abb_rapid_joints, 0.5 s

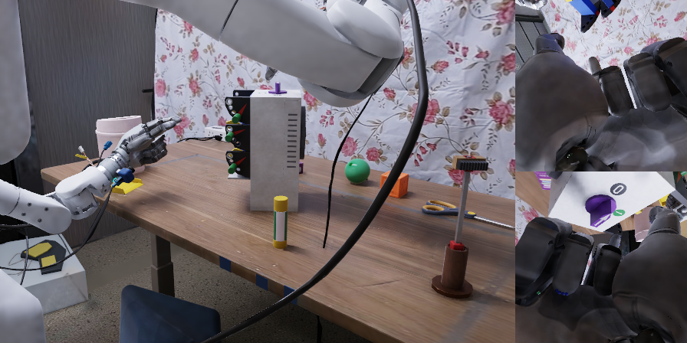R joints -8 -42 -36 -90 0 28 52, 548 -16 317, -16 39 -91, -79 -60 -11, 49, tips -63 -139 231, -59 -197 231, -25 -142 131, -7 -151 124, 12 -154 121. L joints 76 9 5 -79 -4 -59 11, 438 199 192, 57 -77 28, 80 59 -1, 39, tips -57 140 228, -56 189 228, -20 145 129, -1 149 124, 18 154 119. Camera -250 -674 394, 72 63 -28, 66 -75 0
T_ROB_R: MoveAbsJ [-8.1,-41.9,-35.9,-89.5,0.2,28.5,51.5], vmax, fine, tool0;
T_ROB_R: g_MoveTo 48.5;
T_ROB_R: Set_thumb [-62.6,-139.0,231.4];
T_ROB_R: Set_index [-59.5,-196.9,231.3];
T_ROB_R: Set_middle [-25.4,-142.3,130.9];
T_ROB_R: Set_ring [-7.1,-150.6,123.7];
T_ROB_R: Set_little [12.3,-154.4,120.8];
T_ROB_L: MoveAbsJ [76.4,8.8,4.7,-78.8,-3.7,-58.9,11.5], vmax, fine, tool0;
T_ROB_L: g_MoveTo 39.1;
T_ROB_L: Set_thumb [-56.6,140.3,227.8];
T_ROB_L: Set_index [-55.9,189.4,227.8];
T_ROB_L: Set_middle [-20.3,145.4,129.0];
T_ROB_L: Set_ring [-1.0,148.7,123.5];
T_ROB_L: Set_little [18.0,153.6,118.7];

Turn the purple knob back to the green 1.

T_ROB_R: MoveAbsJ [1.8,-35.3,-41.4,-75.2,0.1,37.1,57.6], vmax, fine, tool0;
T_ROB_R: g_MoveTo 51.4;
T_ROB_R: Set_thumb [-62.4,-139.4,231.4];
T_ROB_R: Set_index [-59.4,-196.8,231.3];
T_ROB_R: Set_middle [-25.5,-142.4,130.7];
T_ROB_R: Set_ring [-7.0,-150.6,123.8];
T_ROB_L: MoveAbsJ [76.3,9.5,4.7,-77.1,-4.8,-60.3,10.8], vmax, fine, tool0;
T_ROB_L: g_MoveTo 41.2;
T_ROB_L: Set_thumb [-56.3,141.1,227.6];
